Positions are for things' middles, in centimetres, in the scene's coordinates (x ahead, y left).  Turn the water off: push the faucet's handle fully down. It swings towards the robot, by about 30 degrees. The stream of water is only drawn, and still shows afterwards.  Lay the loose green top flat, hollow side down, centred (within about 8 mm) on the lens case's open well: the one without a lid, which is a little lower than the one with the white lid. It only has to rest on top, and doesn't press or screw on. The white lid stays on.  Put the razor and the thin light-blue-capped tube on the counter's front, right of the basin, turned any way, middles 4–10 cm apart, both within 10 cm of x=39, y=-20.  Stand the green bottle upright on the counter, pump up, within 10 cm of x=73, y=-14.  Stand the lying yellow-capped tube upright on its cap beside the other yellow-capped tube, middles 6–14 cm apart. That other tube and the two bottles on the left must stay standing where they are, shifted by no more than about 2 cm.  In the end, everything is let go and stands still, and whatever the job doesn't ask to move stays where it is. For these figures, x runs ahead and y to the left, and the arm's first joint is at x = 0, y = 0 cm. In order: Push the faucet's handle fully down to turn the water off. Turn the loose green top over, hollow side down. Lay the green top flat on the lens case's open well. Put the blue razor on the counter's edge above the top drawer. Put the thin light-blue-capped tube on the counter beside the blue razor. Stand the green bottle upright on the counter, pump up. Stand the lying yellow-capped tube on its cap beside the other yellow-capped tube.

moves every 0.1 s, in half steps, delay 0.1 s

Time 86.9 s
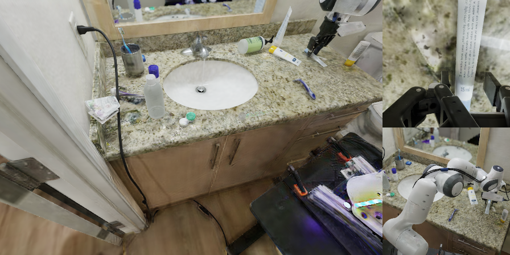C552 R656626469497600504409499458044e641507361

R499504507
R500502503
hold
hold
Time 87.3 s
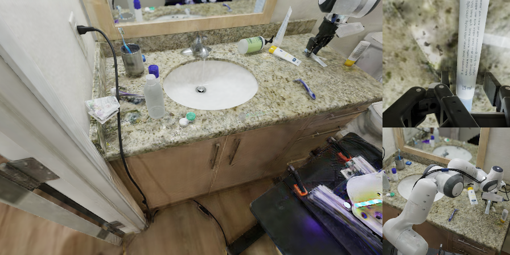C552 R656627470497600506409500458044e642508361

hold
R501500499
R503500494
R503500494
R501500493
R501500493
R500500492
R500500492
R500500492
R500500492
R500500492
R500500492
R500498492
R500496494
R500496494500500500460
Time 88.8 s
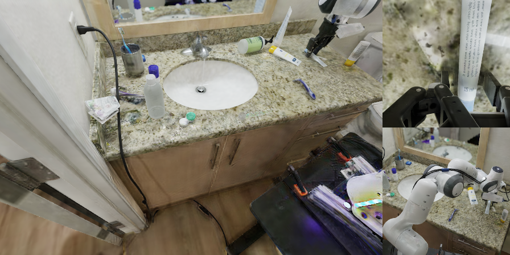C552 R657627470497600506409500458044e642508361

R500496494500500500460
R498496493500500500460
R497498492500500500469
R495500490499500501479
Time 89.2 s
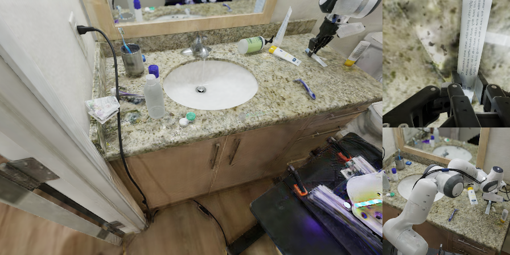C552 R657627471497600507409500458020e642508361

R495500490499500501481
R495500490499500501481
R495500490499500501481
R495500490
R495500490
R495500490
R496500493
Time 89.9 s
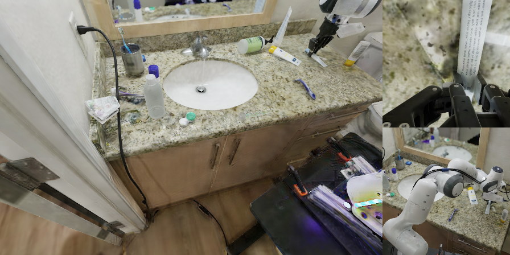C552 R657627470497600507409500458019e642507361

R497478494
R498458496
R497422486
R494390475499502499490
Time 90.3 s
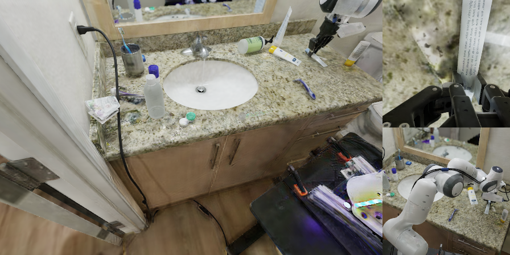C552 R656625470496600508409500458019e642506360

R486396445497504500490
R482412420496506499490
R480436402494508497490
R478458392494512495490
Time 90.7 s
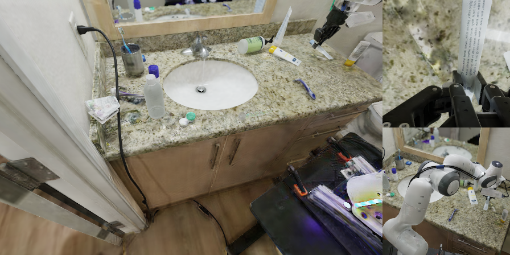C552 R654613465494599509409498458019e642498352

R480470390496512493490
R484476394497512492490
R484480397500512492490
R487482400501512493490
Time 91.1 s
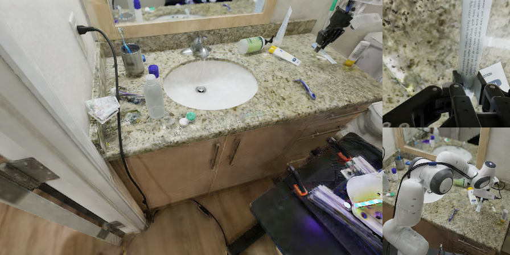C552 R648610450494600506408497461019e640489342

R487484403501512493490
R486488404503512494490
R486492407504514493490
R486494410504514493490
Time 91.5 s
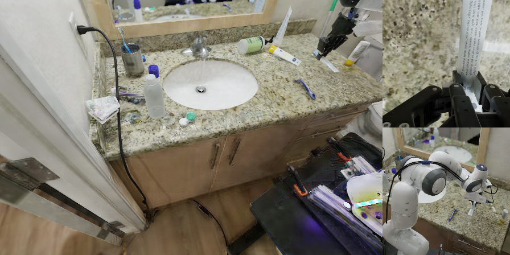C552 R644611435494600505407497464019e640483332

R486500410504512493490
R485506414503512494490
R488506425503512494490
R494520448504510496490
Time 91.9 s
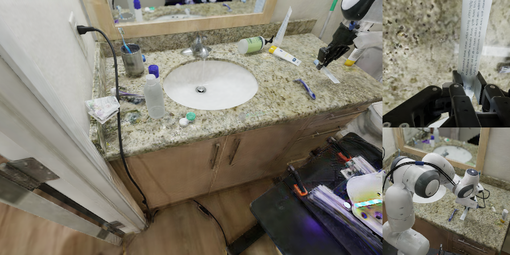C552 R640614420496600505406497467019e641479323

R498528470504510496490
R501534487504508496490
R503526503504508496490
R503524514503506497490
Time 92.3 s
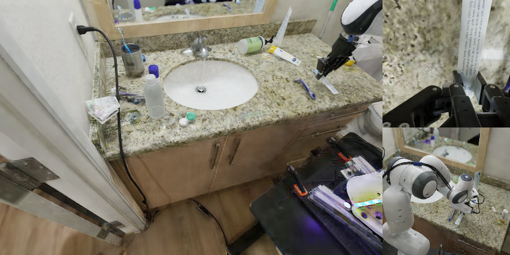C552 R639619412496600506405498469019e641478320

R504524523503506497490
R502524527503506497490
R501524528501506499490
R499522530501506499490
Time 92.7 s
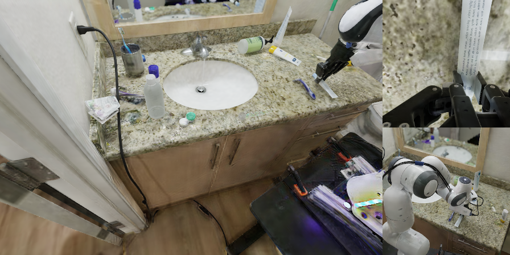C552 R640622411497600506405499469019e640479321

R499522530501506499490
R501520531
R501520531
R500514533
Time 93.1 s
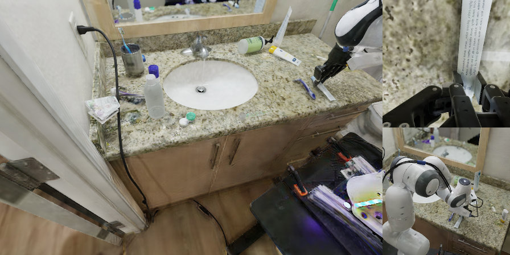C552 R639625410497600506405499470019e640479324

R500508533
R500502533
R500500533
R500500533
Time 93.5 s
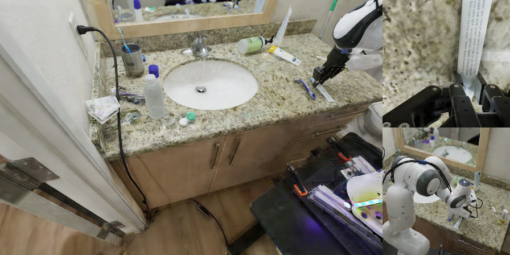C552 R639627410498600506404499471019e639480325

R501500534
R501500534
R502502530
R501502525
R501502523
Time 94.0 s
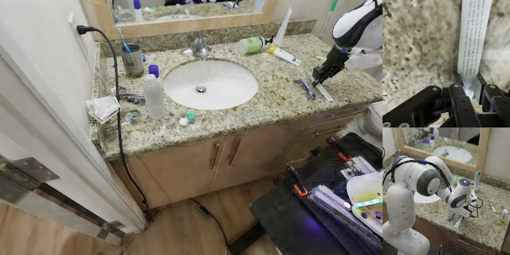C552 R639627411498600506404499471019e639480326

R501500523
R501500523503502500525
R501500523503502500525
R501500523501502499525
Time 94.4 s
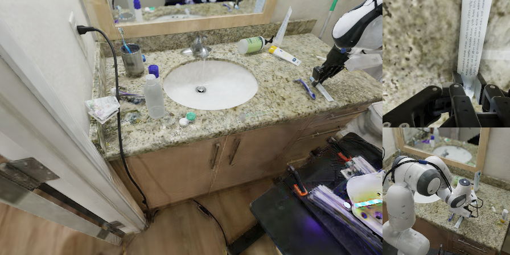C552 R639627412498600507404500471023e639480326

R501500520501502499517
R501500520500502500507
R502500521
R502500521
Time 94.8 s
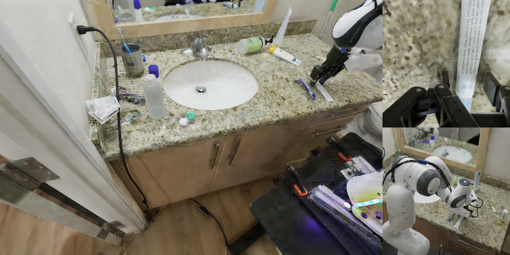C552 R639627412497600507404499471044e639480326

R502500521
R502500521
R502500521
R502502518
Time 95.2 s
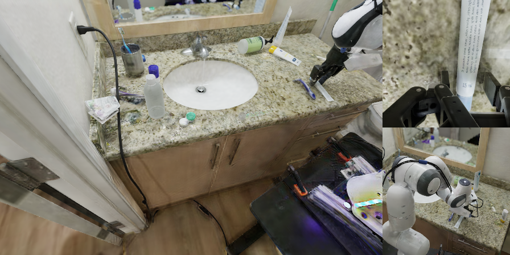C552 R639626412497600507404499472044e639480326

R503502511
R502502504
hold
hold
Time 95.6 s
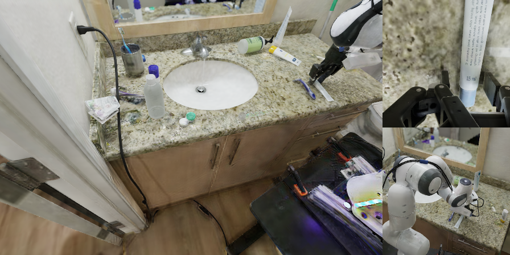C552 R639627414498600507404500472044e639481327

hold
hold
R501474499499502499540
R501452499499502499540
R493412504497510500540
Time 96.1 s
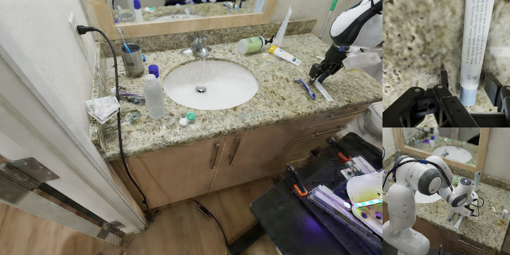C552 R639626415498600508404500472051e639481327

R485376510497518500532
R464368535497532500523
R446376554494544500514
R441406563494546500500
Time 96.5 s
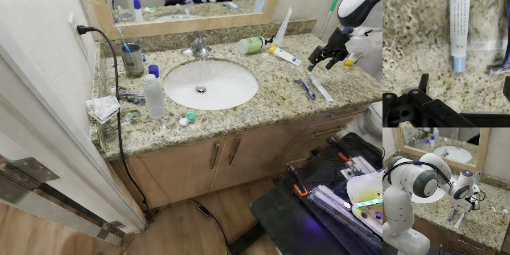C552 R635612420496600507402497482086e640479321

R444436565493546499500
R452460562493542496500
R455472565491540495500
R455478568491540495500
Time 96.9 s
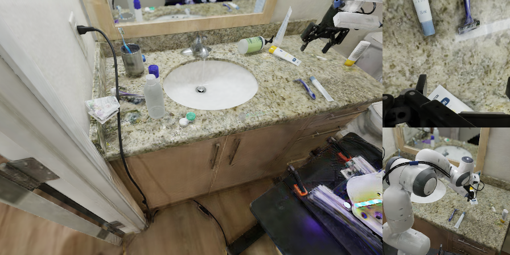C552 R625600429495600506400494503089e638479321

R457478569491538495500
R455476571491540495500
R453474574490542496500
R455476571491540497500
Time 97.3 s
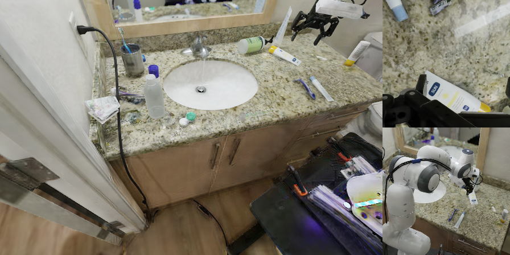C552 R617596439495600505403494521089e635482328

R453476574491540497500
R450476574491542497500
R451478569493542499500
R447478571492542500500
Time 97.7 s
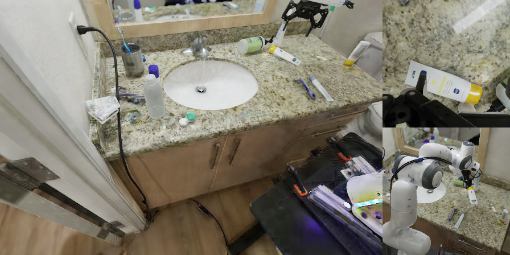C552 R609592449496600503408495539089e631486335

R446478572492544500500
R451480569492542500500
R450480574492542500500
R450480577492544500500
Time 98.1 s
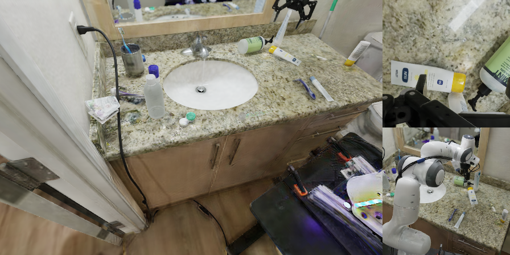C552 R601588458495600502417495556089e627492343

R454482572493542499500
R451484575493544499500
R454486572493544499500
R460488569493542499500
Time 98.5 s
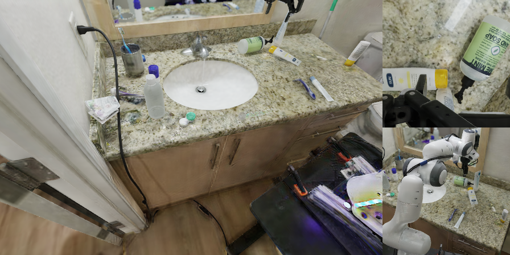C552 R592585467494600500429496571089e623500351

R476494552494530497500
R483502547496530499500
R487506540496530499500
R490506537496530499500
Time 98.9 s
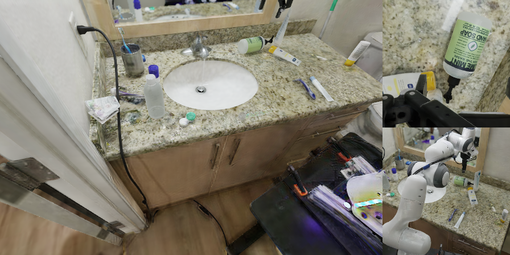C552 R586585475493600499440497580089e620509358

R492506531496528499500
R499504524496522499500
R506508517496518499500
R513510510496516499500
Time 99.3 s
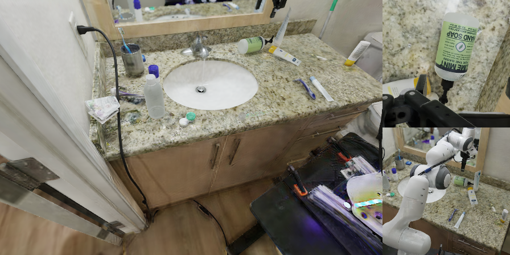C552 R583586478493600499447497585089e618516362

R516512507496516499500
R519514504496518499500
R517514502497518500500
R517508502497514500500
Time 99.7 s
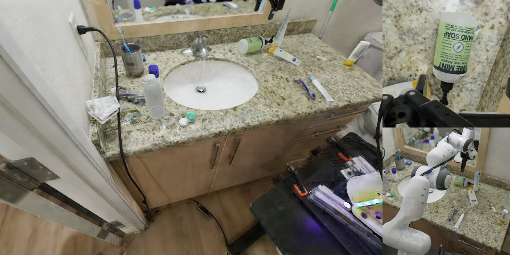C552 R582589479493600498451498587089e618519364

R517504502497512500500
R517500502497510500500
R517498502499510501500
R517498502499510501500
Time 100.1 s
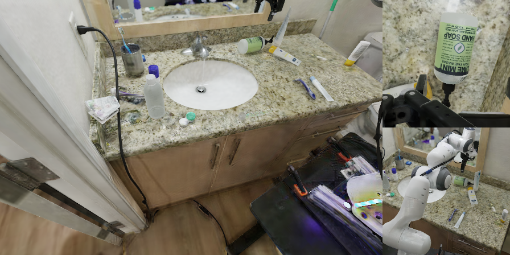C552 R583590479493600498453499588089e618519364

R517498502500510500500
R517498502499508499500
R516498501499508499500
R516498501499508499500
R516498501499508499500
R516498501499508499500
R516498501499508499500
R514498502499508499500
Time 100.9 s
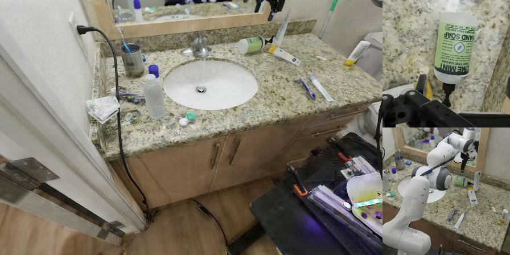C552 R583590479493600498454499589089e618519364

R513498501
R508498500
R504498498
hold
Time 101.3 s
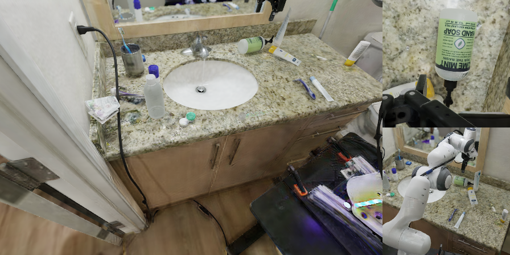C552 R584590480493600498456499590089e618519364

hold
hold
hold
hold
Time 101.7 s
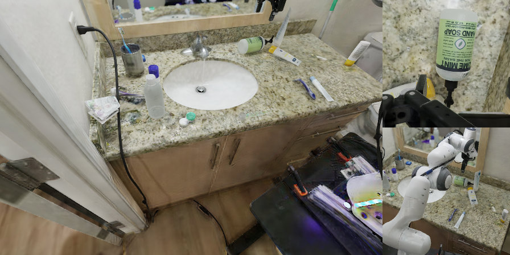C552 R584590479493600497456499590089e618519364

hold
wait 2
R501520501
R499538501500502500500
R496564502500504500500
